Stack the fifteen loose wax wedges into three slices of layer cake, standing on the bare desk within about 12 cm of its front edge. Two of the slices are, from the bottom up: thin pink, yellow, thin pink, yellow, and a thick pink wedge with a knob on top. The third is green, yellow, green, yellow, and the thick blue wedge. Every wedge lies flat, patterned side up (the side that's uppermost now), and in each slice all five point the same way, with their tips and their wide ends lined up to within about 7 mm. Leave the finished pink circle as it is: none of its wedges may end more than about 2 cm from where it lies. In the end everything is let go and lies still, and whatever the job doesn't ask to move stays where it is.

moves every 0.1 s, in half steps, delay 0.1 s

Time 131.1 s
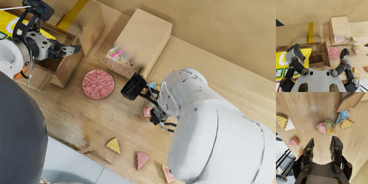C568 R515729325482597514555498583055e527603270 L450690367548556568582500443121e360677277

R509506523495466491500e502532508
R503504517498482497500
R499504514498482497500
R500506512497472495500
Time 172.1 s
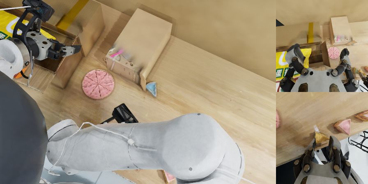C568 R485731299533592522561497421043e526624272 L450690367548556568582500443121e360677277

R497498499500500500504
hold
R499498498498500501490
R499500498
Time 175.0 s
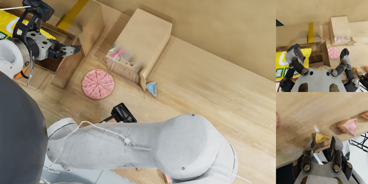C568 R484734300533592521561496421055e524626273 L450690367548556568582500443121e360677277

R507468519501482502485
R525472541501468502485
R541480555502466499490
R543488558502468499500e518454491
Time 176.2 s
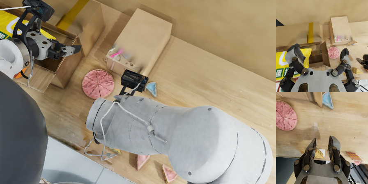C568 R498729323514592536594499467041e528608270 L450690367548556568582500443121e360677277

R542500549502464499500
R544502548502464499500
R537502545502464499500
R538502543501466497500
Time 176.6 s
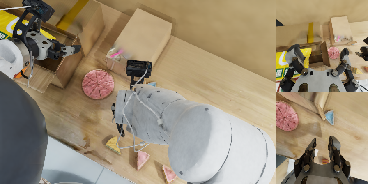C568 R504729332502592539600500495041e528606270 L450690367548556568582500443121e360677277

R532504537501466497500
R529506536502464499500
R526508531502464499500
R527508528502466499500e512526500
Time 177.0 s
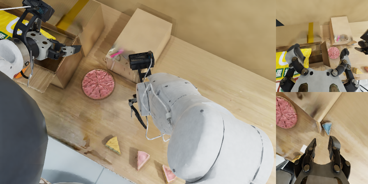C568 R509730340491592539597500522041e528608271 L450690367548556568582500443121e360677277

R517506516500482500500e513518499
R516506514500482500500
R509504515500472500500
R517504516502480499500
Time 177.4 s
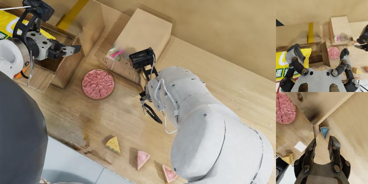C568 R512732343483591537591500541041e529612271 L450690367548556568582500443121e360677277

R513504513500482500500
R509504511500476500500
R512504512502476499500
R509508511500474500500
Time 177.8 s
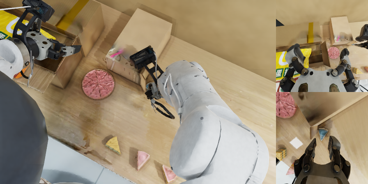C568 R514732345477591534583500556041e529616271 L450690367548556568582500443121e360677277

R509510511500472500500
R508508509502480499500
R506504506502492499500
hold
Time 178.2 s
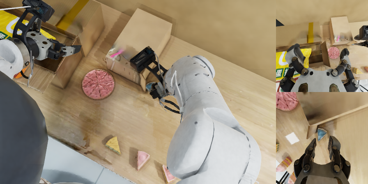C568 R515734347472591530573500568041e528621272 L450690367548556568582500443121e360677277

hold
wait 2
R498506501
R497510502500502500500
R497514502501504502500
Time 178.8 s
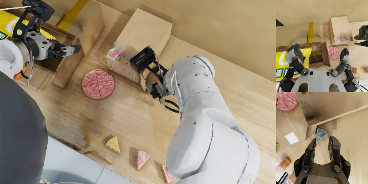C568 R515734347472591530573500569041e528622272 L450690367548556568582500443121e360677277

R497512502
R495512503
R495512508
R494512506
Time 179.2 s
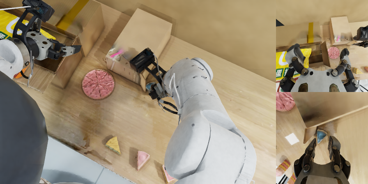C568 R514737348472591531574500568041e528624272 L450690367548556568582500443121e360677277

R495512503
R495512503
R497510502
R497508502
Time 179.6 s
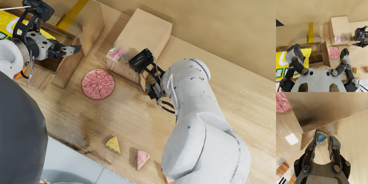C568 R513739349472591531574500568041e527627272 L450690367548556568582500443121e360677277

R498508504
R498504501500500500480e507510496
R500502500500500500480e511506495
R498500501501502502487
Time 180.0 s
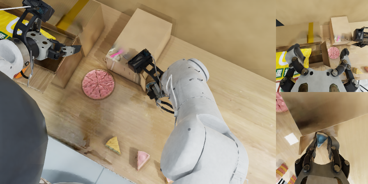C568 R513740349472591531573500568033e527629272 L450690367548556568582500443121e360677277

R498500501501502502489
R499500498500500500489
R501500497500500500489
hold
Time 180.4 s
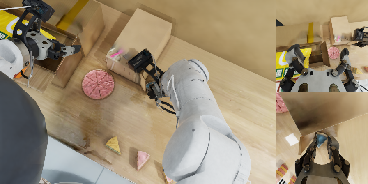C568 R513740349472591531574500567032e528629271 L450690367548556568582500443121e360677277

hold
hold
R505498497
R509496495
R515492493
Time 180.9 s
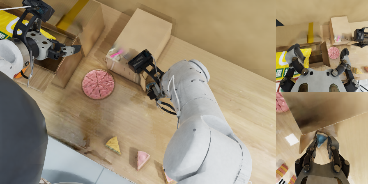C568 R513740349472591531574500568032e528629271 L450690367548556568582500443121e360677277

R518488491
R524486490
R526484489
R501478471500498500490
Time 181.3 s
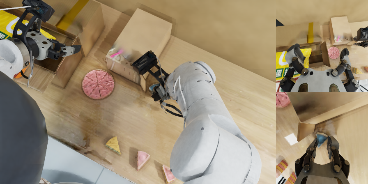C568 R517738347472591531574500567032e531625270 L450690367548556568582500443121e360677277

R474470453500494500490
R462470448498492501490
R463472450500494500490
R461476447500494500490
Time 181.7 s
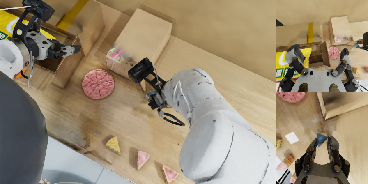C568 R512734338471591530571500570032e533615269 L450690367548556568582500443121e360677277

R461478447498492501490
R462480448500492500490
R458482446500492500490e509464488
R457484444498492501490e509470488
